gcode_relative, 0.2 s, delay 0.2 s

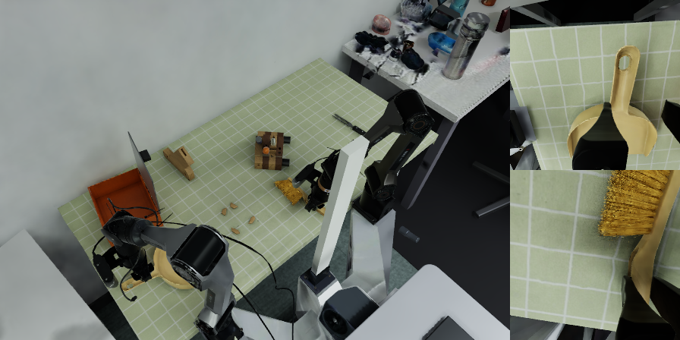R 115 -172 18, 16 3 -99, 15 -99 0, 22. L 236 379 105, 3 1 -100, 100 -5 3, 57. Camera -321 443 1147, 47 -39 -79, -64 -77 0

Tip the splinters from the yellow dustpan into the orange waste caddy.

T1 G91 G1 X0.0 Y0.0 Z0.0 A0.0 B0.0 C0.0 S11.4
T2 G91 G1 X0.6 Y0.3 Z-1.5 A0.0 B0.0 C0.0 S57.4
